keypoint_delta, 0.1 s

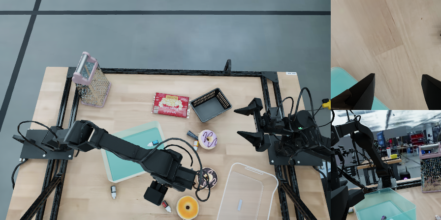R 252 792 318, -98 -18 5, 3 15 99, 80. L -1 941 148, 5 100 -2, -44 0 -90, 38. Camera 1024, 0 91 42, 100 0 0

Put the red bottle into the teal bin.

R500500500 L503523443490500502526497487
